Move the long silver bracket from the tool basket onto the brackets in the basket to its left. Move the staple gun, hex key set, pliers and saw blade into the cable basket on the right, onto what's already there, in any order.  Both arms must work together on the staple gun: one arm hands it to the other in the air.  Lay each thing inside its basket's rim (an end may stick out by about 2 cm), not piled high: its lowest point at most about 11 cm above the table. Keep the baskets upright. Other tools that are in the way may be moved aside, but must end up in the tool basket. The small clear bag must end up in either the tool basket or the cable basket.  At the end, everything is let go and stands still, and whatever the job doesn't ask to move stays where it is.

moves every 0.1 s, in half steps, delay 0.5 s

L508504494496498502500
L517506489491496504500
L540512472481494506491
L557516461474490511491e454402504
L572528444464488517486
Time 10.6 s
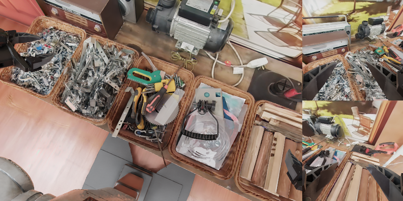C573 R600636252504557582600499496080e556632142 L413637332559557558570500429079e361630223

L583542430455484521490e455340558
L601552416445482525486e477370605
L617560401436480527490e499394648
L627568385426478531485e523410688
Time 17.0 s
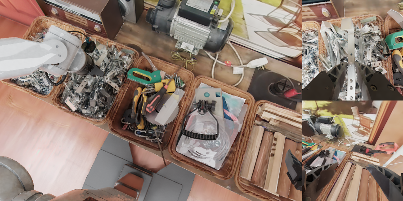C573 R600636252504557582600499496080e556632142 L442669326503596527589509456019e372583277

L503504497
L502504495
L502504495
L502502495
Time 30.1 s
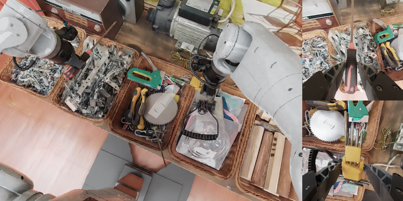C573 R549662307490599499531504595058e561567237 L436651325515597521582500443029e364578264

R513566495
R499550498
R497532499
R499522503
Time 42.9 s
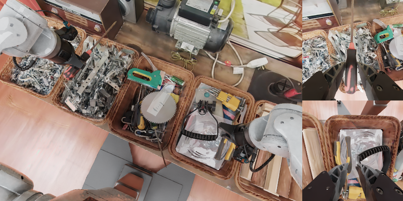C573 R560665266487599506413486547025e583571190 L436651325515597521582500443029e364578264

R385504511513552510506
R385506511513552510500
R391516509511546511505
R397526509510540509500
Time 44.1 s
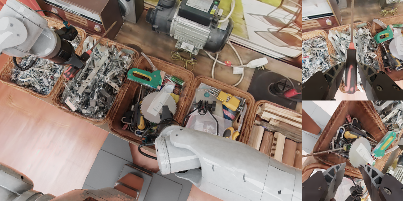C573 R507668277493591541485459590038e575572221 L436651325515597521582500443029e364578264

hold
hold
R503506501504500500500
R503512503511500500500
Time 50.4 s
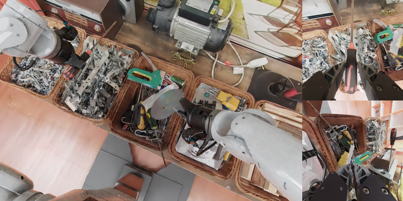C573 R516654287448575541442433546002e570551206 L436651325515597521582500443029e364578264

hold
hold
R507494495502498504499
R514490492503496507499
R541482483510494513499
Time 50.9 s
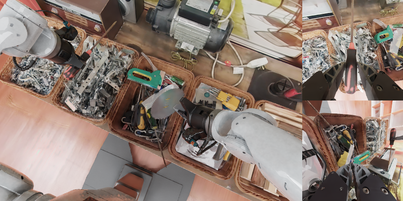C573 R516654288448574542442433546002e571552205 L436651325515597521582500443029e364578264

R559474475514490518499
R576484468517492519499
R583492465520494517499
R584504462521496513499e537590402
R584512462522498510499e527594408
R580514464521498513499
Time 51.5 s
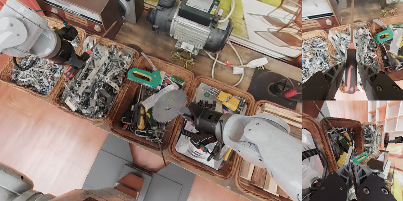C573 R522650283438567541445425537002e575557196 L436651325515597521582500443029e364578264

R580516464520496511499
R564520473516498508499
R549522482511500506499e502526495
R528528488506500504499e504504514
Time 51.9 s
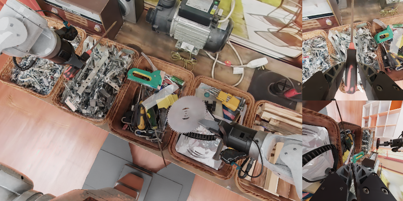C573 R538651274429554546450416521002e582572179 L436651325515597521582500443029e364578264

R518540492
R507540495
R503542497
R502538495497500497499
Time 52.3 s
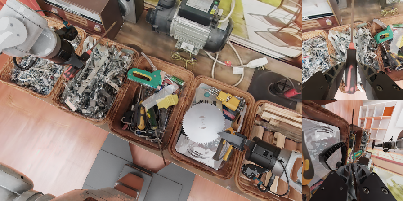C573 R550654268424542549456411508002e584584170 L436651325515597521582500443029e364578264

R506534493493500494499
R507526495492500490499
R508526494492500486499
R511532491491500484499
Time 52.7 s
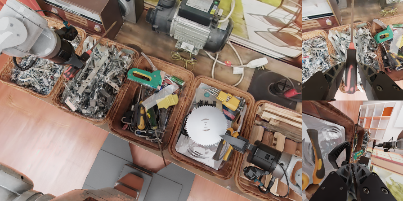C573 R553661267424542550456411507002e585585173 L436651325515597521582500443029e364578264

R511534489490500487498
R511532489490500487500e499484513
R510532487490500487500e499484513
R508524488492500490513
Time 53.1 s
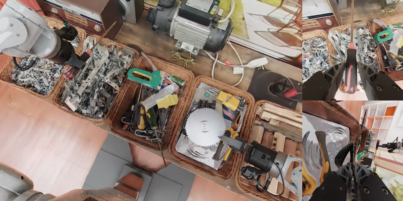C573 R553665267427547548451413511003e585584176 L436651325515597521582500443029e364578264

R505516491496500495513
R500506496497500499509
hold
hold
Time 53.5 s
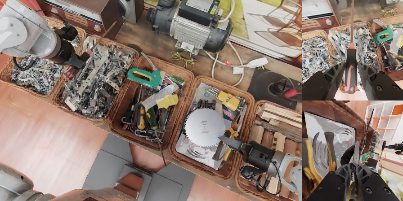C573 R555669266430555546445418515007e585583177 L436651325515597521582500443029e364578264

hold
hold
hold
hold
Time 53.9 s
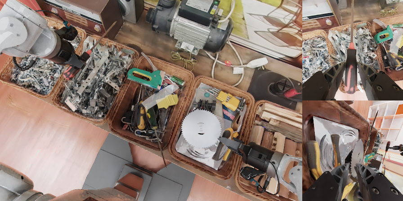C573 R555671265432557545443419517018e585582177 L436651325515597521582500443029e364578264

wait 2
R508496494 L511500495500498500490
R517494489 L522502491
R528486488 L545504477503494501490
R535480490 L568506465502490499490e551420522
R529476501488512507506 L586510451503492501490e575410534
R519476509475522513506e495454528 L595512447503490501490
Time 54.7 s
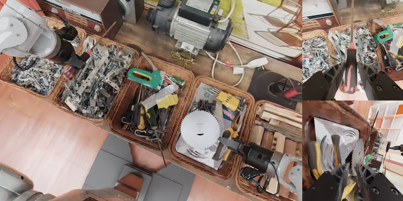C573 R556671264432558544443420517018e585582177 L437651325515597521583499444029e365575265

R514472518462528514512e489426557 L600514443503490501490
R511470521453532518509 L602512444503490501490
R506466524449534519513 L604512443503490501490
R508468525448536520509e449406617 L605510445503490501490
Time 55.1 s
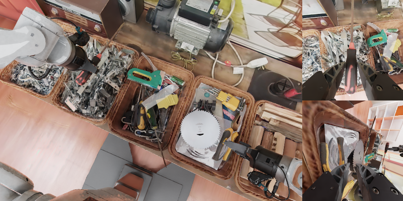C573 R560668262431557545447418523020e584578177 L450652319515596524587499450029e375564270

R512468523447536518514 L607510444503490501490e572588589
R513472521445534519510 L616512440500488496490
R503448533443542529514e487486521 L618516435500488494490
R500432541437548535509 L611516440501488497490e622558537
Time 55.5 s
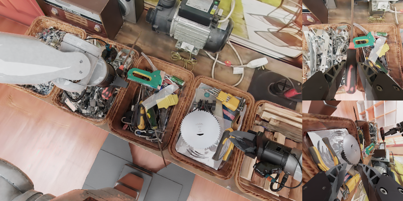C573 R562660268433560543470425559035e581567187 L471654307512595527592500460029e395555280

R497430540429550538513e459462574 L602536444501490497490
R497430540423554539509e471478560 L596554449501488497490
R493430540430550540510e482492545 L557584470500494500490
R483428537438544539506e490498537 L527604486e549570508
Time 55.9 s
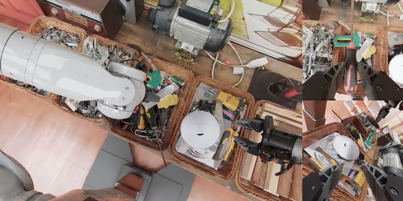C573 R565656272436566539494445583053e576558197 L493656297509594532595501470029e416565292

R484444529459530530505e494502526 L498598496e524566510
R497476519485512511500 L497578493
R502498504494504502500 L497550499
L497536499
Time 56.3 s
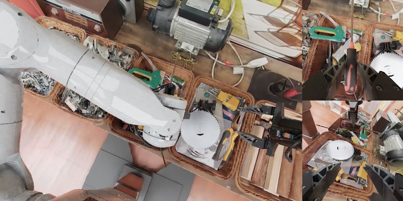C573 R567649278437570534525477594067e573555204 L512666288509594534597499476029e437575296

L498526501
L498522501
L498512501500498500514
L500506500500500500510
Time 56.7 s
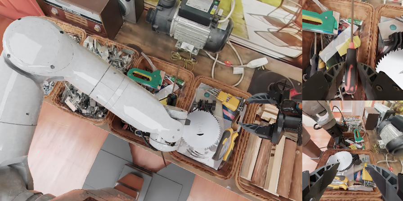C573 R565642281432567530540500592071e572555208 L512682287508594534597500476029e443585296

L500502500500500500507
hold
hold
hold
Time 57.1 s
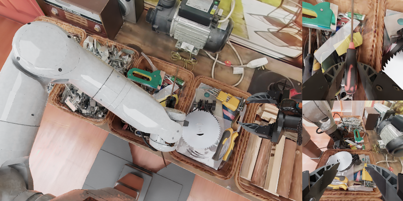C573 R565642281431566530540500592071e572555208 L512686287508594534597500477030e444587296

hold
hold
hold
hold
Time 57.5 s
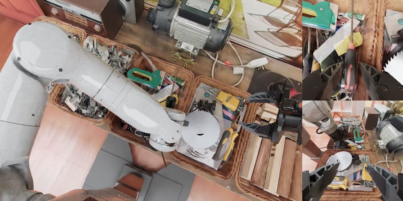C573 R565642281432567530540500592072e572555208 L512686287508594534597500477038e444587296

L498490496
L499480492
L499452483
L497430477
L492420486501506497500
L485420495501512497500
L473440522504536494506
L466460543509560490506
L450478556510566492509
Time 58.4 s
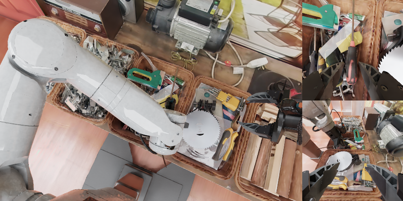C573 R565642281432567530540500592072e572555208 L510678284507594533597501477038e441583296

L445484560508568494506
L440484564508566494509
L443484565508564494507
L441486566508564494509
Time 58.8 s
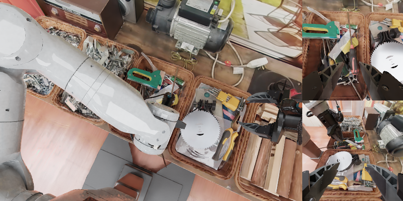C573 R565642281432567530540500592072e572555208 L507667286517593533590498457042e430576296

L442486568506564493506
L442488568506564493509
L444488569508566494507e455506471
L450496551506548498500e475498482
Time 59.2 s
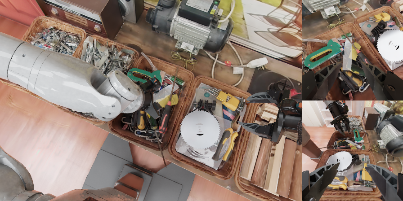C573 R565642281432567530540500592072e572555208 L496663299541589522549499413054e399575292

L446502553506548500505
L453504559507550497505
L462524564506526498500
L467546562
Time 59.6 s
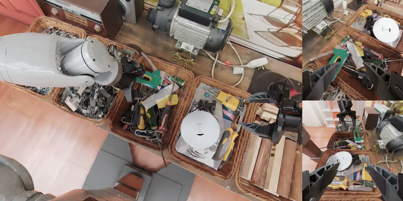C573 R565642281432567530540500592072e572555208 L489660310553585506507502400065e384578286

L478544535
L489530520
L497514508
L496506502
